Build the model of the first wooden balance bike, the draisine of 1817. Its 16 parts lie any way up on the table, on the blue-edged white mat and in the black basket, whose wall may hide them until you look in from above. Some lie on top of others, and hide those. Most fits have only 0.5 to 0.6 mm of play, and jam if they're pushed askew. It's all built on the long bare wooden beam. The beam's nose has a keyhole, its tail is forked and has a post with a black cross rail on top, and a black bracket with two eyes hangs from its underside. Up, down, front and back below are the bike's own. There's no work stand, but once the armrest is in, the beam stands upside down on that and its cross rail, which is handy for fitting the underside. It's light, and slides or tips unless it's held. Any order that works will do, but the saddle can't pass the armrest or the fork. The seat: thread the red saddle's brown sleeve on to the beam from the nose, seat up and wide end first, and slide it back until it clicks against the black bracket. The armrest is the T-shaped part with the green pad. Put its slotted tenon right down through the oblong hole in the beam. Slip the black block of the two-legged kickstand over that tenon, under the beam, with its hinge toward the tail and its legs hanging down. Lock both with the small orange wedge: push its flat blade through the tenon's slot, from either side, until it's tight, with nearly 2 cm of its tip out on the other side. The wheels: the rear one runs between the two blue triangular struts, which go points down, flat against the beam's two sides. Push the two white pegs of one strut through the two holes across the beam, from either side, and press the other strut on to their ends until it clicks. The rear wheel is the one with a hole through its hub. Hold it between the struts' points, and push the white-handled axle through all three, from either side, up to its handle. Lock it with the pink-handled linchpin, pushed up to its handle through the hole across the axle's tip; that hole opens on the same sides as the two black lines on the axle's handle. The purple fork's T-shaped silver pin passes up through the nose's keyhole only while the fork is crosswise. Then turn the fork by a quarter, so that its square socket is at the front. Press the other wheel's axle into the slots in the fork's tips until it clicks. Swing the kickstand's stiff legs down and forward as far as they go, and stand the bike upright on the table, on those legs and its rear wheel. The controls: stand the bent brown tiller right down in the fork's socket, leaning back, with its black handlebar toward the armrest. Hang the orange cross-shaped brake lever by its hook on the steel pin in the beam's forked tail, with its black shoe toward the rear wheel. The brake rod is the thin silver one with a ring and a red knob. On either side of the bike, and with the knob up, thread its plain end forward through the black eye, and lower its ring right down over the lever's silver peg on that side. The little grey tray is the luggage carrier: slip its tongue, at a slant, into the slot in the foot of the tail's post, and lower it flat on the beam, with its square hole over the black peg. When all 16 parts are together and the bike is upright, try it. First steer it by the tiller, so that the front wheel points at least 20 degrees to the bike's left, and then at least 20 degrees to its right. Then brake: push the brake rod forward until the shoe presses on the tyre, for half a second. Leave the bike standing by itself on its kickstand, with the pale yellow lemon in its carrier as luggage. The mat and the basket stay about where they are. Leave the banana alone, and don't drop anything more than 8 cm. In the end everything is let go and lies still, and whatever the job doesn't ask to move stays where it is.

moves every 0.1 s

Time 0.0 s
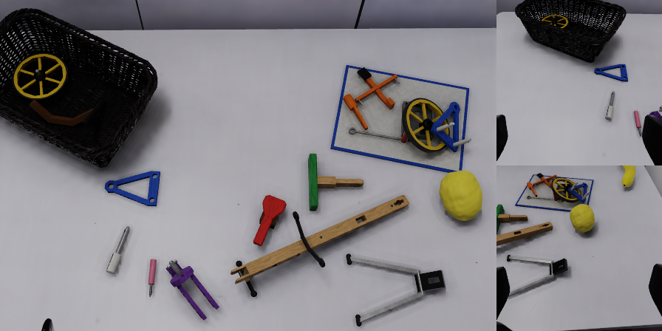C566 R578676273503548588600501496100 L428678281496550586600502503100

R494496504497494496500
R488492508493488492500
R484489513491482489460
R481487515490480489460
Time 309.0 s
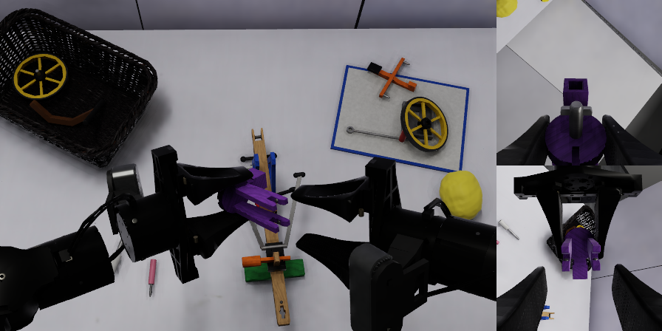C566 R510637301417543537490425565046 L498648311588524541489425565037

R485505505
R483506506
R486506508
R489504507
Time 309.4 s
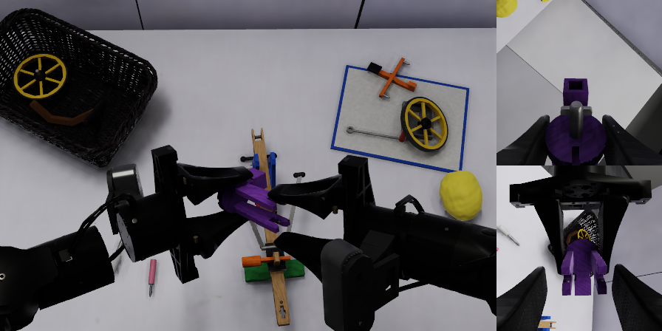C566 R505640302417543536490426566046 L498648311588524541489425565037

R492503506
R493502505
R495501504
R495501504
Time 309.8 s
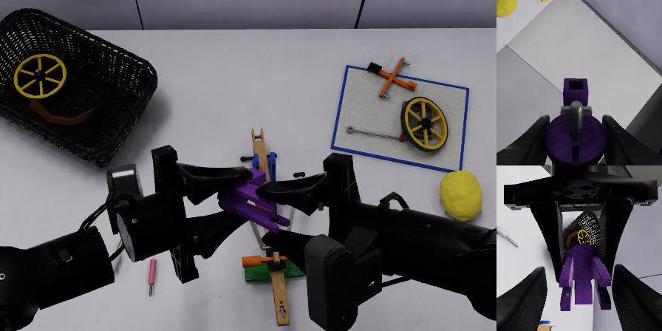C566 R502641303417543536490426566046 L498648311588524541489425565037

R494501505
R495501505
R497499504501500499460
R499497502502500500460
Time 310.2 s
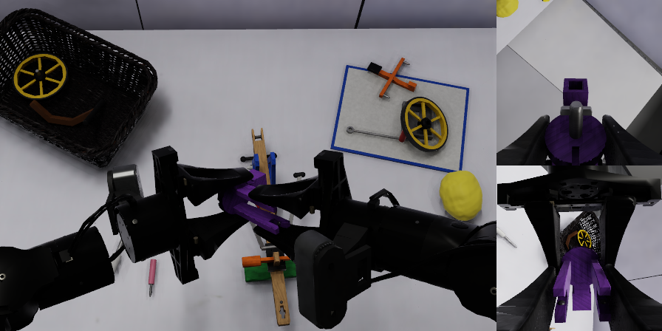C566 R501642305417543536491426566030 L498648311588524541490425565037

R500497501502500499469
R500498500501500499472
R501498500501500499472
R501498500501500499472
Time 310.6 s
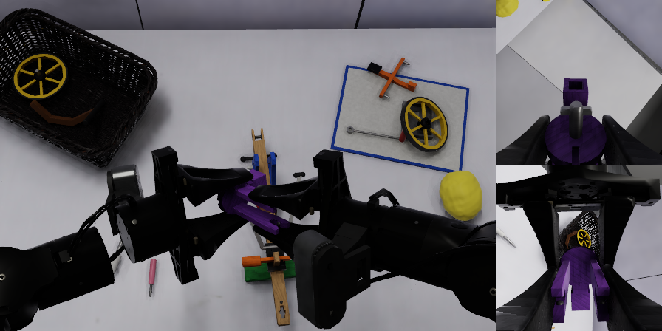C566 R501642305417543536491426566029 L498648311588524541490425565037

hold
hold
hold
hold
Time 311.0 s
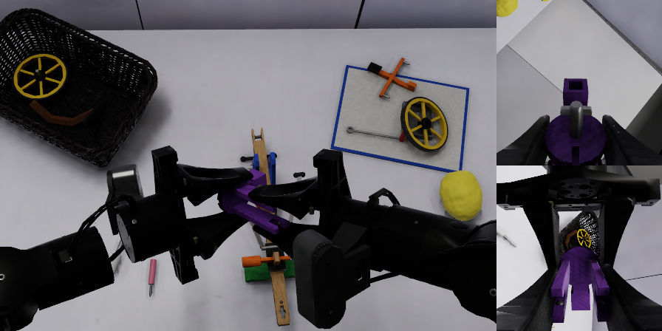C566 R501642305418543536490426566029 L498648311588524541490425565037

L500500500500500500514
L500500500500500500511
L500500500500500500509
hold
